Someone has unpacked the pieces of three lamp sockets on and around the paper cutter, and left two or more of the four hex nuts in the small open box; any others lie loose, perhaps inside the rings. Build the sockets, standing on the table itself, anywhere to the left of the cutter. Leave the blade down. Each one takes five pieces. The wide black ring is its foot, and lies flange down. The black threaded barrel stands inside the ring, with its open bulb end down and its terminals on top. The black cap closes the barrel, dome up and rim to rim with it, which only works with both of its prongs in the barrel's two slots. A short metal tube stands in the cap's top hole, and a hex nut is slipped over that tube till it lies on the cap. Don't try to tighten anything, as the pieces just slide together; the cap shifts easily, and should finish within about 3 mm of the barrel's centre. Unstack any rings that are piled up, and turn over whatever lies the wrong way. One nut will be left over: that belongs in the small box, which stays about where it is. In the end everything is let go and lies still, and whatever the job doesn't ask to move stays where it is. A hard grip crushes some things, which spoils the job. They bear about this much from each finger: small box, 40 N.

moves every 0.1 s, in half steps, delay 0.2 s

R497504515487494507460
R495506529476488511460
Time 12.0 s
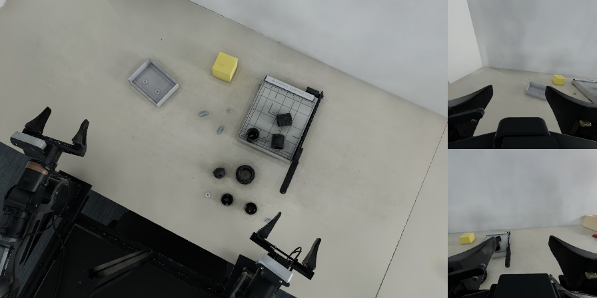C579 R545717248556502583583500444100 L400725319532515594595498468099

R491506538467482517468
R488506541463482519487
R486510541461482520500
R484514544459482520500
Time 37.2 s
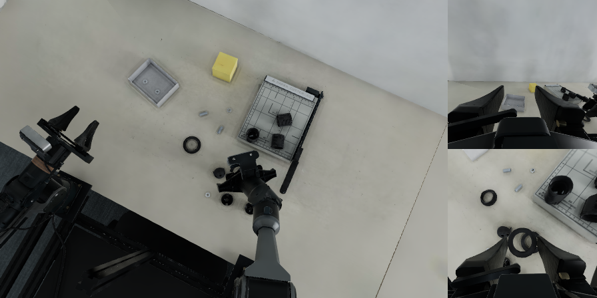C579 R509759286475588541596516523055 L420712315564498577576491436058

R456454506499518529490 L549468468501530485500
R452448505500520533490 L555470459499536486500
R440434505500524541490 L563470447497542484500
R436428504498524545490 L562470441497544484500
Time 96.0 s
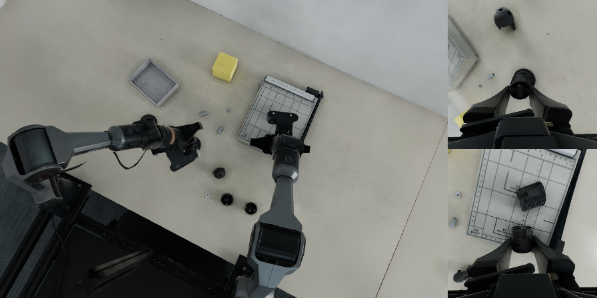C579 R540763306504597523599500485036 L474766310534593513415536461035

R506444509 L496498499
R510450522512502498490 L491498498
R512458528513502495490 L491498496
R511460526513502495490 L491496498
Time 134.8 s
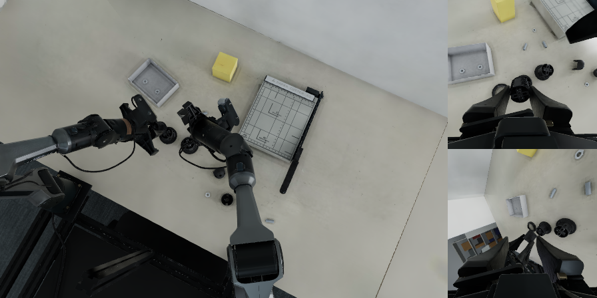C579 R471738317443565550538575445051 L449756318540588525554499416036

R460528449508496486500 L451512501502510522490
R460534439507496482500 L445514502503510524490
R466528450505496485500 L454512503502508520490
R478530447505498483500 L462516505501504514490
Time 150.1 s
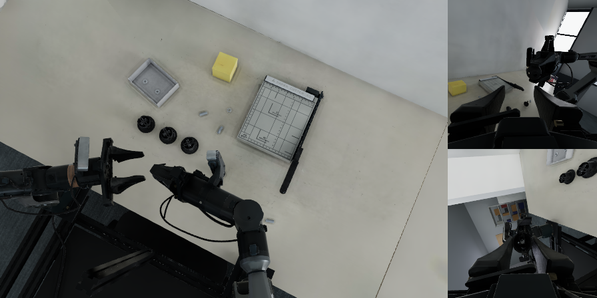C579 R462699278413526543515595472035 L453705282599498513512472405054

L491472485497504482500
L498478492498500488500
L505484495498498492500
L509484494498498492500
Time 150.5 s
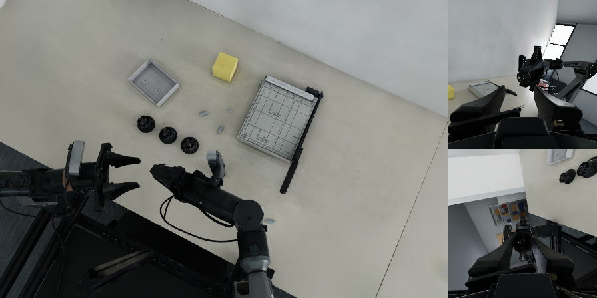C579 R462699278413526543515595472035 L452702278599490509506469405054

L511484496499496494500
L514480497499496494500
L511480502501496494500
L505484505501496494500
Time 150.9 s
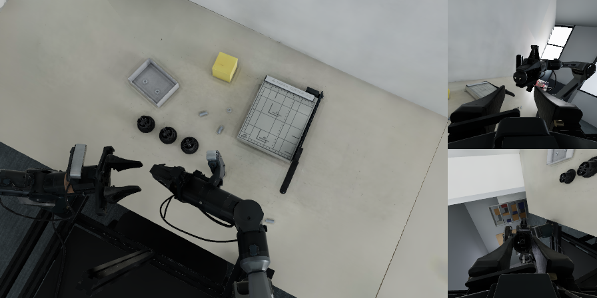C579 R462699278413526543515595472035 L454701276599489509505468405054

L503486504501498494500
L500486502
L500488502
L500488502
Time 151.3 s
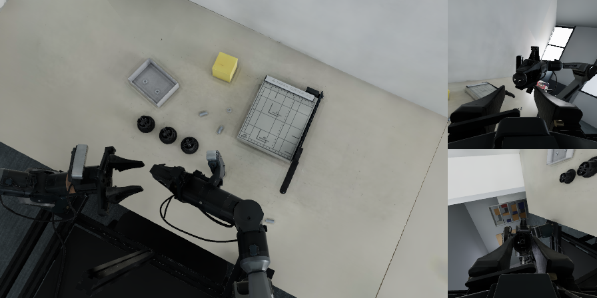C579 R462699278413526543515595472035 L455701276599489510506468405054

L501490504
L500492502
L500496502
hold
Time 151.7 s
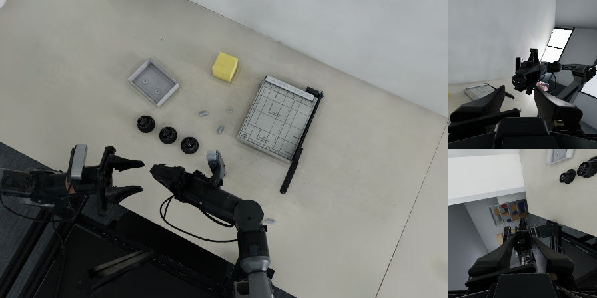C579 R462699278413526543515595472035 L455699276599487510505469405054

hold
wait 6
L507496507502494500500
L515490513504488497500
L522492510502490500500
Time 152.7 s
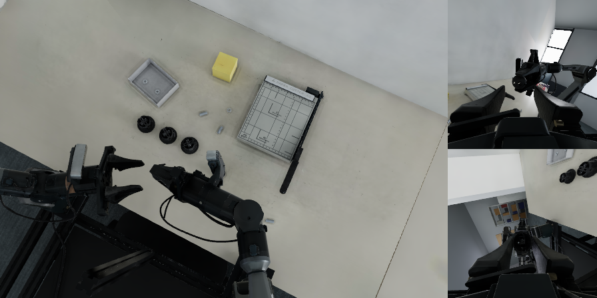C579 R462699278413526543515595472035 L455699277599487511506469405054

L527496503500494500500
L520500496
L520500496
L520498498498500500500
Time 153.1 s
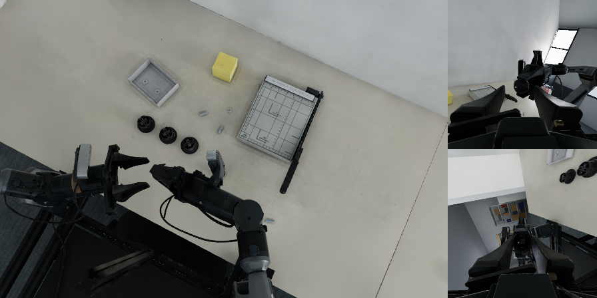C579 R462699278413526543515595472035 L459698278598487515511470405054

L518498499
L516496497
L514496499
L516496501
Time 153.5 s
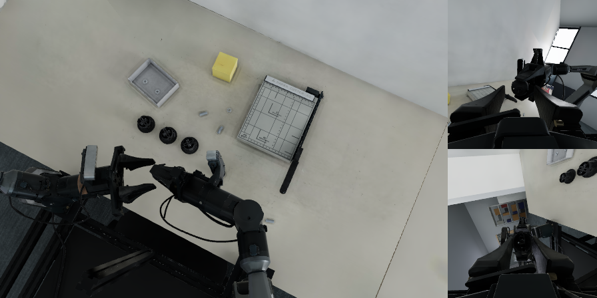C579 R462699278413526543515595472035 L462699277598488515511469406054

L511496502
L509498502502500500500
L507500503
L505500503
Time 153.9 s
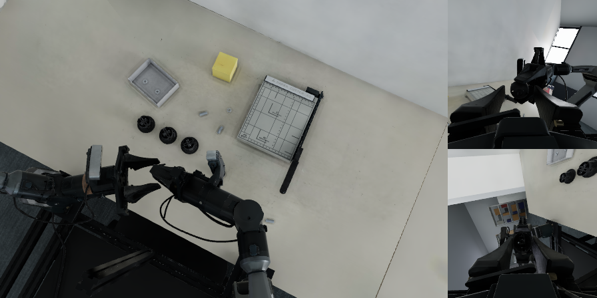C579 R462699278413526543515595472035 L465699278598488516511469405054

hold
hold
hold
L500498500500502500469
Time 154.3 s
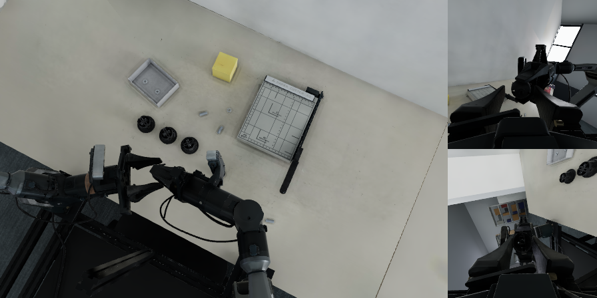C579 R462699278413526543515595472035 L466700278598489516512470405054

L500498500500500500469
L500498498500500500483
L500500500500500500488
L498500502498500500488
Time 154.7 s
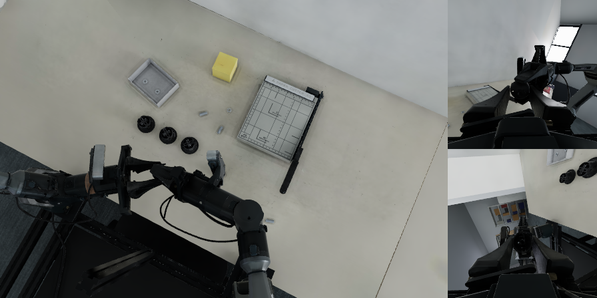C579 R463699278414526543515595472035 L466699278598489515511471405035

L498500502498500500488
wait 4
R498500500500500500516
R498500500500500500516
R500500500500500500511
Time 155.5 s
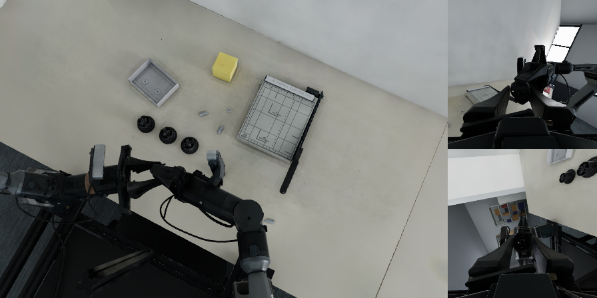C579 R463699278414526543514595471038 L466699278598489515511470405035

hold
hold
hold
hold
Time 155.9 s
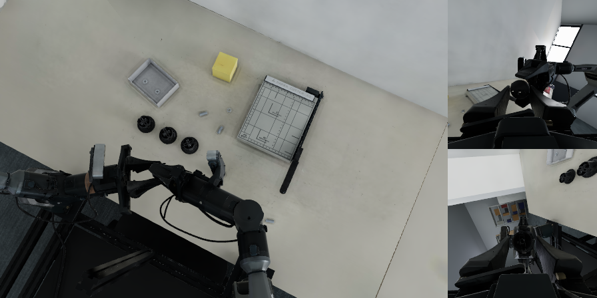C579 R463699278414526543514595471049 L466699278598489515512470405035

R510500486500496498500 L491514494503500507490
R521502472501490496500 L482526491505502513490
R540512476506494487500 L490548481501508524490
R554524486512498479500 L501566475494514534490
R557546499516500468500 L519578480492514542490
R554560508521500461500 L529582490493510546490
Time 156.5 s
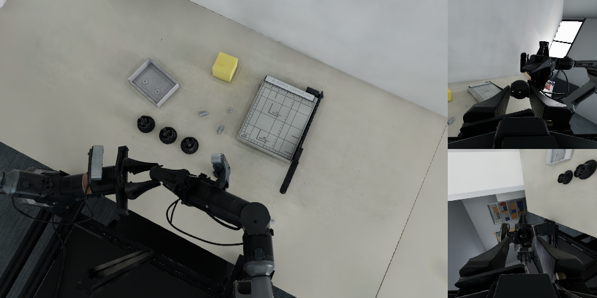C579 R468699275414529541520595476049 L464704276599499512511471405035

R549572509520496457500 L532578510495504548490
R547578509518494458500 L533582524497500549490
R549580509518494456500 L524584538498494551490
R551584511516494456500 L515584546497492549490
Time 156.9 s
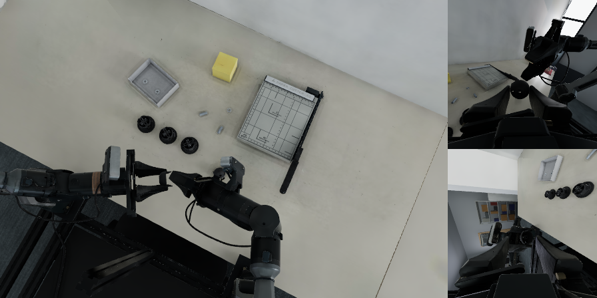C579 R475708275420541543541591489049 L468717277597525508516470406035

R538564509510496468500 L509556535499492535490
R538562507508494470500 L502554540498490533490
R542564504508492468500 L497560547499488537490
R538556505507494472500 L498550541497490529490
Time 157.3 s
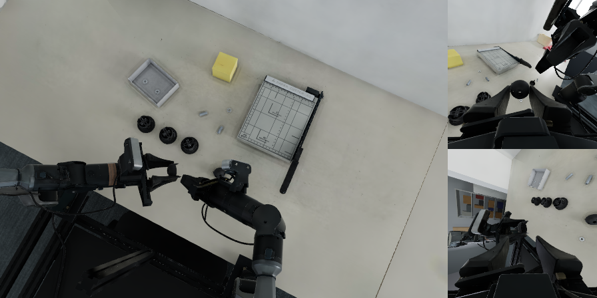C579 R481717275426553543558581499049 L469727283588546512526474407035

R541558502508492470500 L489554541496490531490
R545562502510488466500 L484558544495488536490
R552570496511484459500 L476564547492488542490
R554572494510482457500 L470566546490488543490
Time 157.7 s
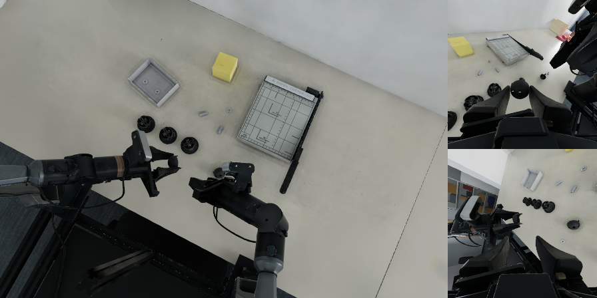C579 R486725275433561541570571509049 L468736291577562517537478410035

R555572491511480459500 L464562546490488543490
R557570491509478460500 L460560544490488543490
R557566489509474460500 L454554546489486541490
R557564487509474460500 L450552546491484540490
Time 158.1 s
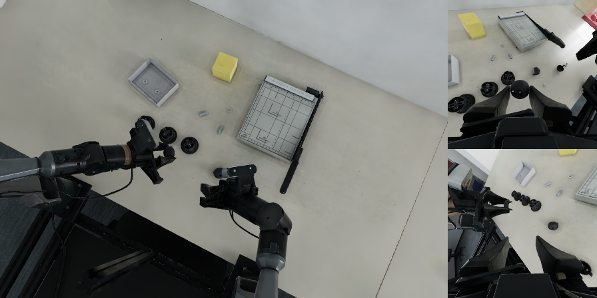C579 R494734273442572537581553524049 L462745298559579518548483414035

R556562483507472462500 L448548547491484538490
R555562481505472462500 L448546547493482536490
R555558479505470464500 L455546539495488527490
R555556479505470464500 L464546533496490519490
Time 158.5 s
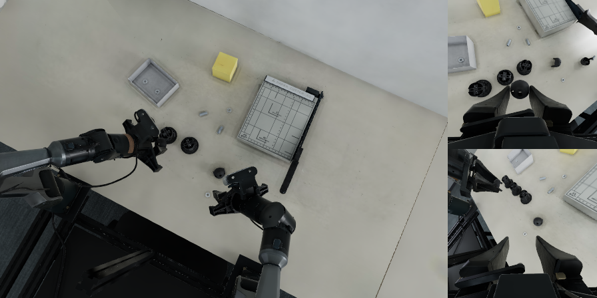C579 R502742270452581532585534541049 L454752306540590519559491420035

R555554477504468467500 L477532521498496511490
R554552475502466467500 L489520508
R554550473500464467500 L494512501
R552548474500464469500 L496510501
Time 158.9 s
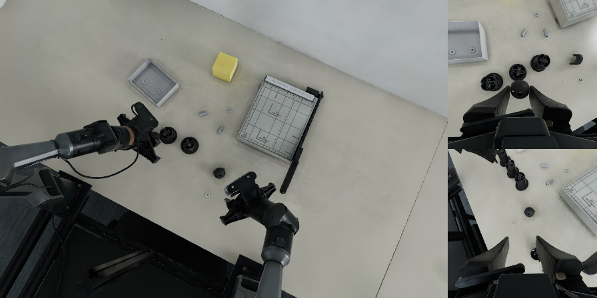C579 R509750267461588527579517558049 L450756310532593519563494423035

R537536481500478478500 L498510498
R533532481499480482500 L498510498
R533530481499480482500 L498508498
R533530481499478482500 L498506498
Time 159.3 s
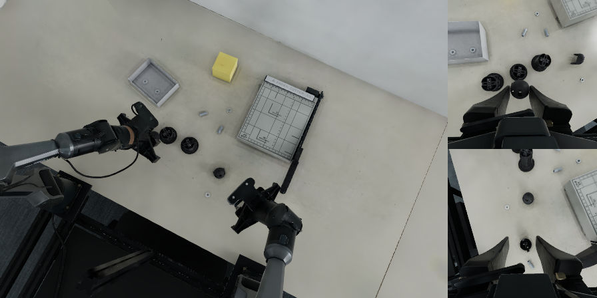C579 R515754263469593521570507571049 L449757311532593519563495422035

R526524485498486488500
R522522488498488490500
R520520488498490490500
R520522488498488490500
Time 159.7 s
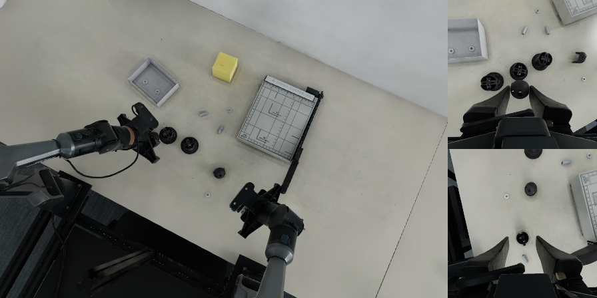C579 R519757261473595518561502579049 L449758310531593519562495422035

R520522488498488490500
R520522488498490490500
R520520486496490491500
R514518489497494494500
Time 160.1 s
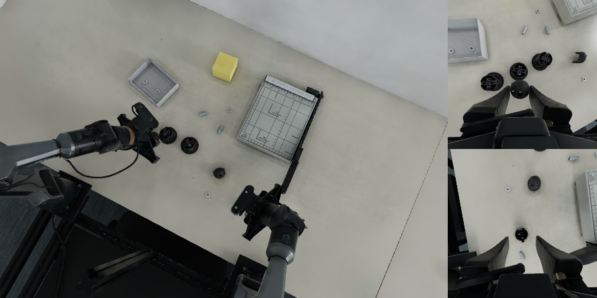C579 R521758260476596516555499584049 L449758310531593519562495422035

R511514492
R507512495
R506512497
R506512497
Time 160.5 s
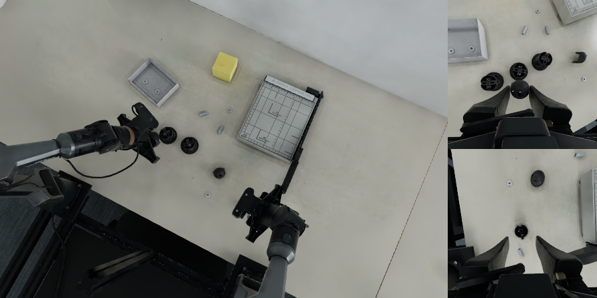C579 R522759259478596515552499586049 L449758310531593519562495422035

R506512497
R504508497
R504504497
hold
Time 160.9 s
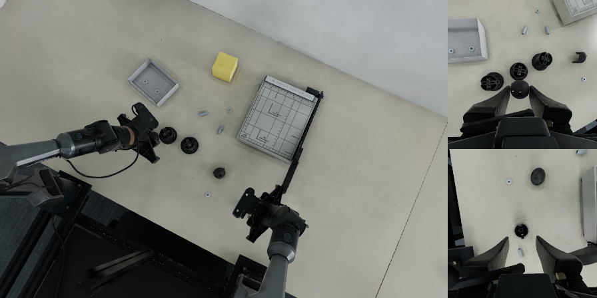C579 R523760259478596515552499585049 L449758310531593519562495422035

hold
hold
hold
hold
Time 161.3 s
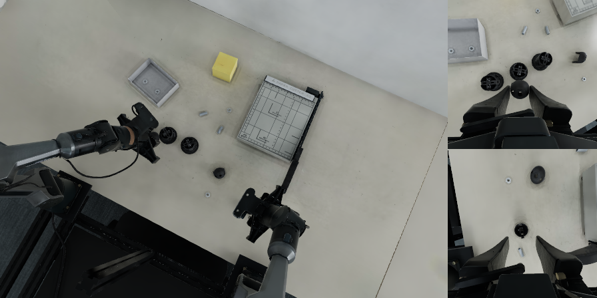C579 R523760259478596515553499585049 L449758310531593519562495422035

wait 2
L507500505
L514502510502504498490
L523504516
L531502523
L535500526
L533500524
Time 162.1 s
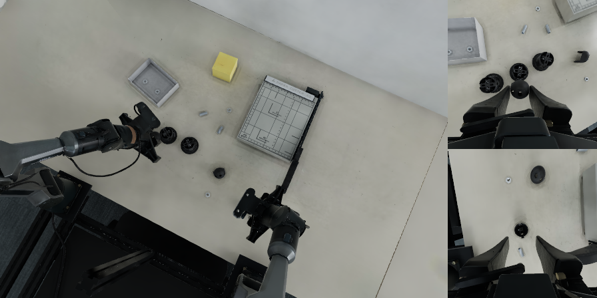C579 R523760259478596515553499585049 L451760312531593518561495421035

L526496517
L521498514
L519500513
L516498511
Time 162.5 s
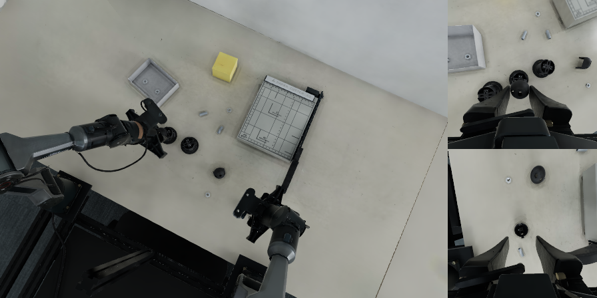C579 R523760259478596515553499585049 L454761315532593518561495421035

L512498508502498498490
L509500506
L509502504
L507502505
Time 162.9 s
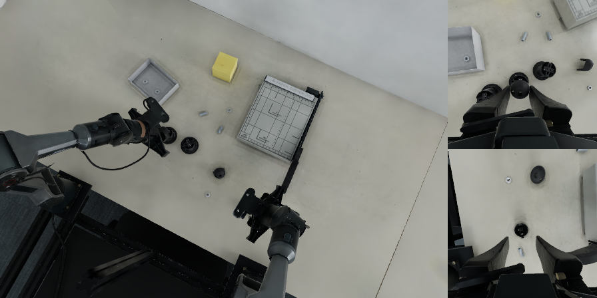C579 R523760259478596515553499585049 L455762315532593518561495421035

L505502503
L502504502
L500504500
L500506498
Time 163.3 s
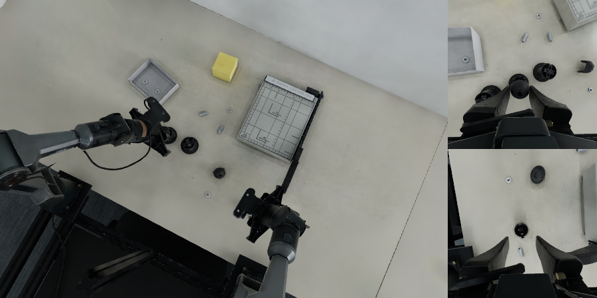C579 R523760259478596515553499585049 L456762316532593519562495421035

L500504498
L498504498498500500490
hold
hold
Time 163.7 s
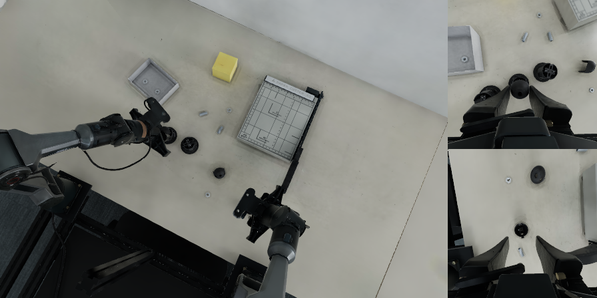C579 R523760259478596515553499585049 L456763316532593519562495421035

hold
hold
R500512510504500497500
R499524518507500497500 L498500498
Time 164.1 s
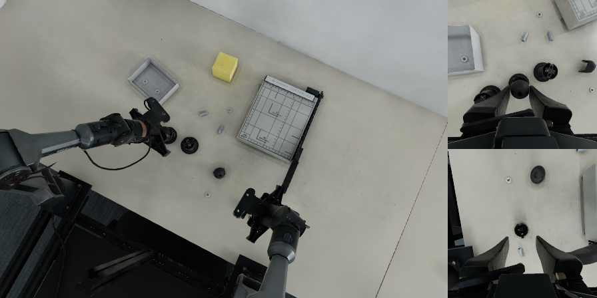C579 R523760259478596515553499585049 L456763316532593519562494421035

R493536516506500497500 L497500496
R486540511 L495500497
R485538507 L495500497
R487536507500500502500
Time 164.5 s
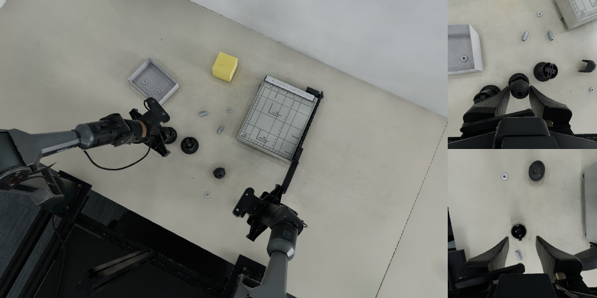C579 R523766260480597516553497585049 L455764316532593518562494421035

R489534508 L498498498500500502490
R489530508 L498500498499500504490
R491520508
R490514502498500502500 L498500498496500509490
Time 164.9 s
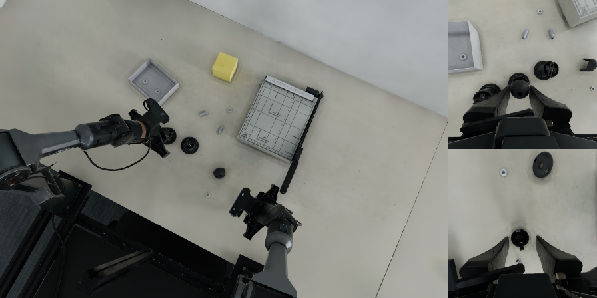C579 R521772260479597516552497585049 L454764315531593518562494422035

R489512496 L502500500494502511490
R489508496496500503500 L502498500496502509490
R491504498 L502500502496502509490
R494502501 L502500502496502511490
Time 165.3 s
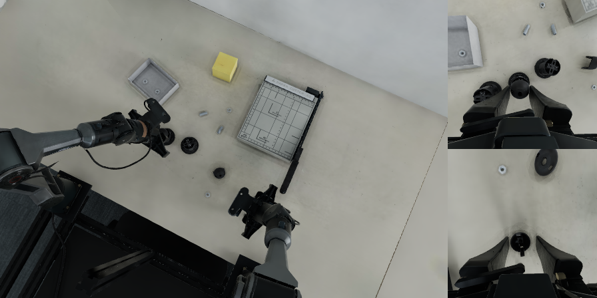C579 R520774260479597515552498586049 L454764315527595515562495422035

L505500503494502513490
L502500502493500516490
L505502503493500516490
L505502503492500514490
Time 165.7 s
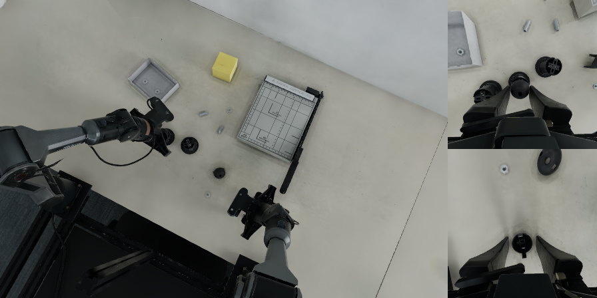C579 R520774260479597514551499586049 L454765315521597511562496422035

L507502503496502511490
L507500503496502509490
R500498502500502500472 L509498504499502506490
R500498500500500500472 L509498504
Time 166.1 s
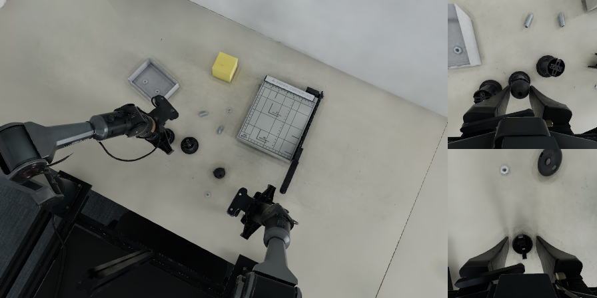C579 R519774260478597514552499586049 L454765315514599507563497422035

R500500500500500500485 L507498503
R502500500500498500488 L504498501
R502498500500498500488 L504498501
R500498502500500500488 L504498501
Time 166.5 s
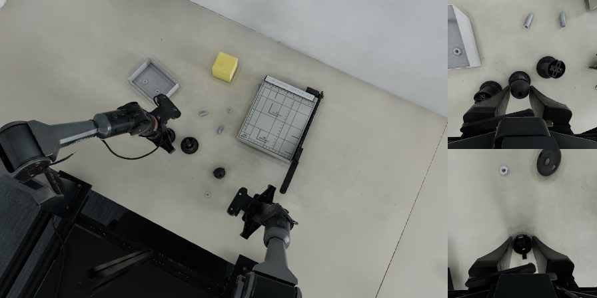C579 R519774260478597514552499585035 L455766316513599507563497422035

R500500500 L504498501
L504498501
hold
hold
hold
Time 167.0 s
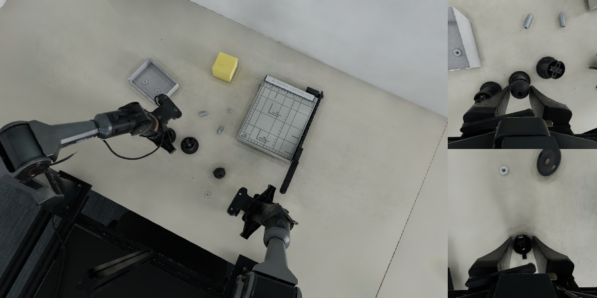C579 R519774260478597514552499585035 L455765316513599507562498422035

hold
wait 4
R493482495495504505490 L500500500500500500518
R486464489491510508490 L500500500500500500518
R478446502496520511490 L500500500500500500512
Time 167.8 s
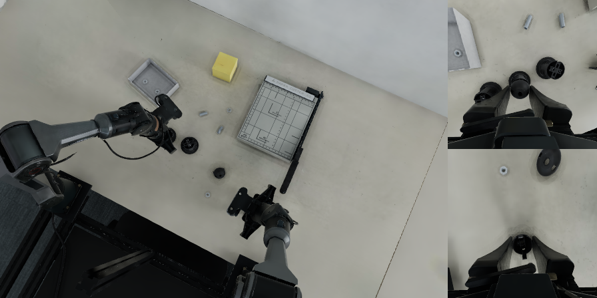C579 R519774260478597514553500585035 L456765316513599508562498422040

R475440517503526514490
R465444529503534518490 L495492497498500502500
R458448535504538522490 L493482495
R448450536503542528490 L496454499
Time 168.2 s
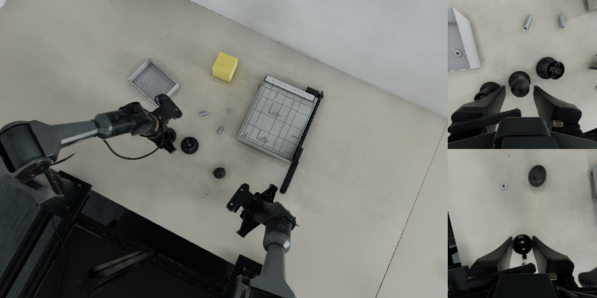C579 R517766262475595517563503577035 L456765316513599507562498422052

R444450537502542530490 L502426502502500498500
R458464524502530522490 L505436503
R456462523501528524490 L502462502
R448454526501530528490 L500484500
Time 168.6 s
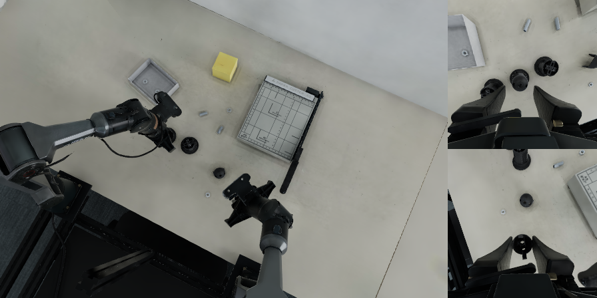C579 R510759268467591524578512561035 L456757316512599507562498422052

R441444530499536535490 L498492500
R437438532499536539490 L500492500
R436436529497536539490 L500492502
R435436525496534542490 L500496500
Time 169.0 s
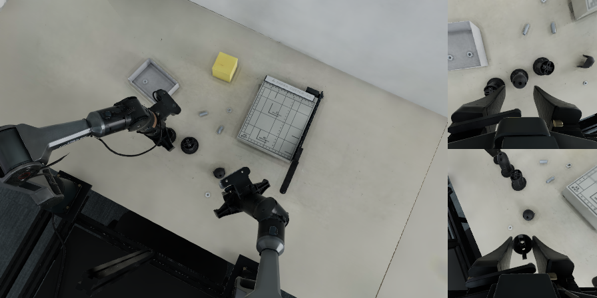C579 R502752273458586531585525546035 L456756316512599507562498422052

R437434520494532542490
R436432518492530542490
R438428516490528543490
R438426514490528545490
